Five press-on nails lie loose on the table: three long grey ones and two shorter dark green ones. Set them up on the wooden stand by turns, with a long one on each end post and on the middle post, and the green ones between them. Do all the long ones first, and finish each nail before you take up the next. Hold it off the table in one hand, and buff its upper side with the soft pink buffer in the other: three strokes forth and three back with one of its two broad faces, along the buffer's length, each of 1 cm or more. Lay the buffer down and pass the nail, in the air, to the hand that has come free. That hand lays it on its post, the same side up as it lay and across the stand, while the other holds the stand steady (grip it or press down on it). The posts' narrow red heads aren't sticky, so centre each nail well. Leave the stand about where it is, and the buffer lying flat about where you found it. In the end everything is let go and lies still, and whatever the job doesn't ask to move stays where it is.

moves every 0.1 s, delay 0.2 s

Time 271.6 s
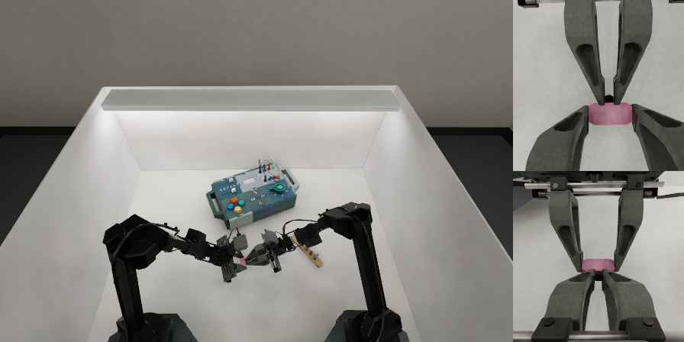C548 R491734344411540477525498403005 L489734345555582516528500404036

L498501499500500500490
L500501493500506501490
L500502487500511501490
L502501484500513500490
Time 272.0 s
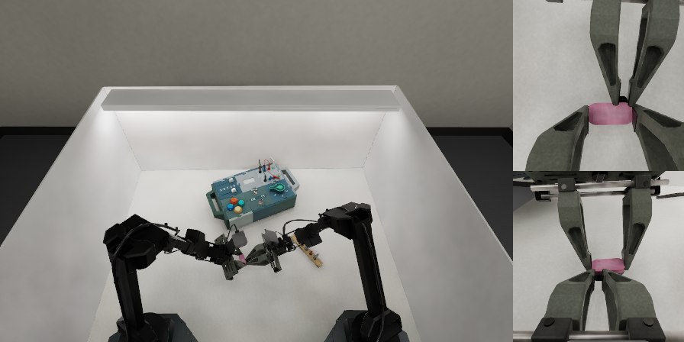C548 R491734344411540477525498403005 L489734348554581521535500407036

L501500486499511500490
L500501489499508500490
L498501497499501500490
L498500504500495500490
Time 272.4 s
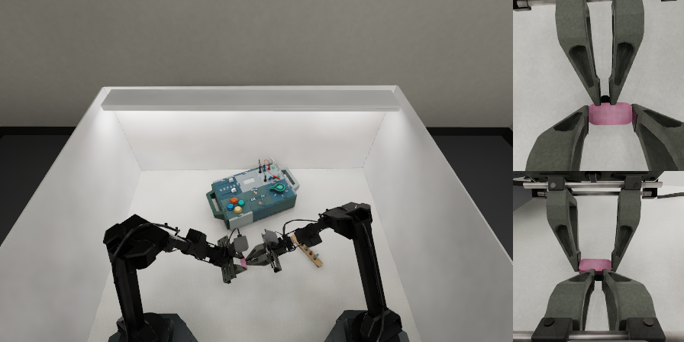C548 R491734344412540476525498403005 L490734344556582514523501403036

L496501510500490500490
L495501512500487500490
L494501510500489500490
L495501506499492501490
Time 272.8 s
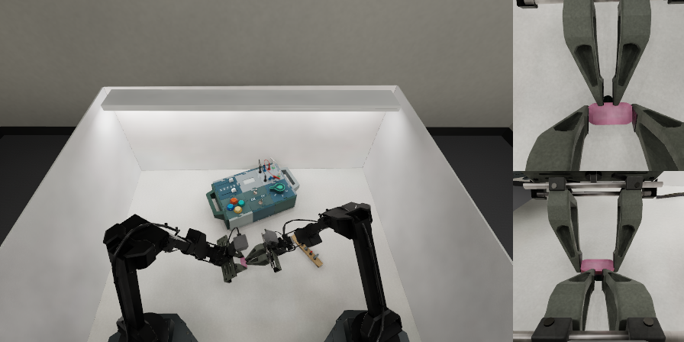C548 R491734344411540477525498403005 L490734345556582515526501403036

L498501498499500501490
L500501492500506500490
L501501488500511500490
L502501485500513500490
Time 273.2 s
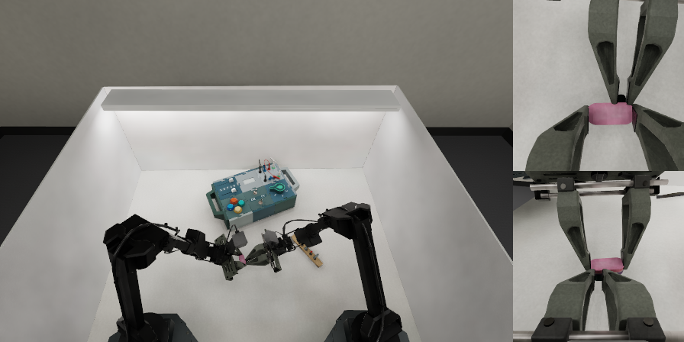C548 R491734344412540477525498403005 L489734347554582520534500406036

L501501487500511500490
L500500490499508500490
L498501497499500500490
L497501504499494500490
